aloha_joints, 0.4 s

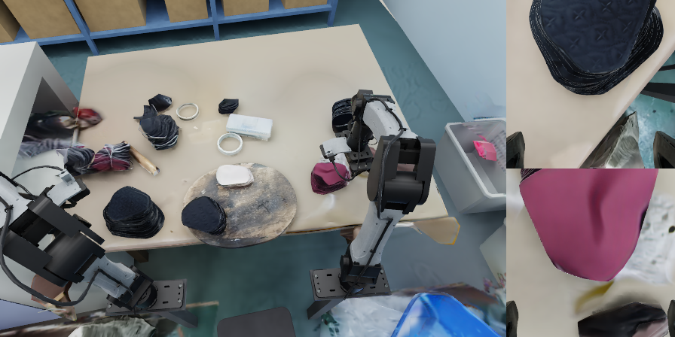R joints -9 107 85 -67 0 -106, 343 -338 91, 1 -1 -100, 99 12 1, 97. L joints 55 88 74 -82 23 107, 189 438 152, 26 -31 -92, -77 -64 0, 84. Camera -162 -13 861, 54 -2 -84, -7 -100 -2
[0.968, 1.544, 1.292, -1.435, 0.400, 1.872, 0.85, -0.166, 1.863, 1.479, -1.177, 0.004, -1.855, 0.99]

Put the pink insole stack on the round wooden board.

[0.968, 1.544, 1.292, -1.435, 0.400, 1.872, 0.85, -0.181, 1.929, 1.319, -0.984, 0.003, -1.863, 1.00]
